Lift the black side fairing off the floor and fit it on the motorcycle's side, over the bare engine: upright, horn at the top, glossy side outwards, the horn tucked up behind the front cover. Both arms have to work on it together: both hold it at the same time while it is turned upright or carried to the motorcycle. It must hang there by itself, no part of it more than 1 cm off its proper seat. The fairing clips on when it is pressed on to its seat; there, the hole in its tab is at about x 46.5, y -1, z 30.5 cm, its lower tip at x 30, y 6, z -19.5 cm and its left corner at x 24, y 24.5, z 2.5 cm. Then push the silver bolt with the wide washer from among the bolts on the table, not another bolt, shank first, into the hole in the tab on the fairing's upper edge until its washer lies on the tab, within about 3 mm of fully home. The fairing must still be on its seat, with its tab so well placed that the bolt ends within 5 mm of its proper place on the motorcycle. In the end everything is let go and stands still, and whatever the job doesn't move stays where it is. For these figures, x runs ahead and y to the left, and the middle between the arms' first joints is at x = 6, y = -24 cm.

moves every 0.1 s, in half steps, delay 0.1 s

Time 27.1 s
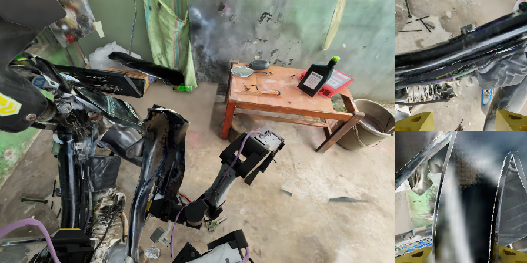C555 R453667291403501524497401490035 L430606258439554558531450580039

R466534465522488486490 L499460496526474488500
R470542470519490485490 L499462496526474488500
R468538471518490487490 L498456491523474490500
R473530478513492490490 L497468492518480494500
R475524484511494492490 L497474492515482493500
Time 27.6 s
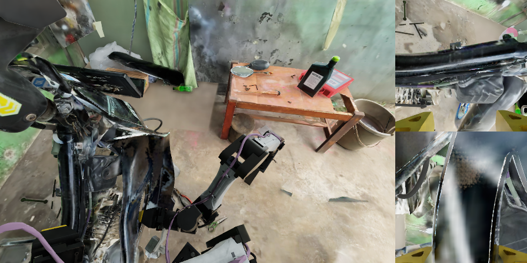C555 R449669284401505515492402481035 L431598258434549557516436575039

R474522489508496494490 L495480494512484493500
R476522491508496494490 L497476492512484496500
R476524491506496495490 L496476491512484496500
R477524493506498495490 L496478491512484496500
R476522491506498495490 L496476491510486497500
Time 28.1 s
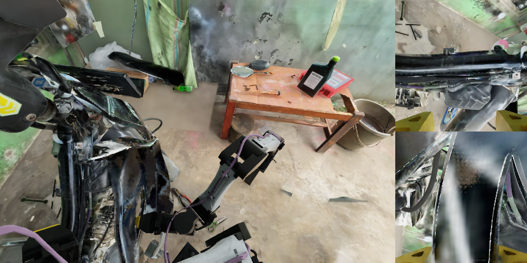C555 R447670280401508511490403477035 L431594257431547556509429570039

R478518494505498496490 L494480492508488497500
R480514497 L494486492504490499500
R483512501 L492492493503492498500
R482510503 L492496493502494499500
R484508505 L492496493
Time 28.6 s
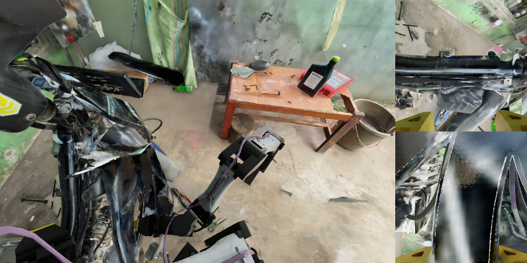C555 R447672279401511508488404474035 L431592257430545555505426567039

R484508505 L492496493
R486508505 L492496493
R490504507 L492496493
R493498508 L495496494
R495494504 L495498494
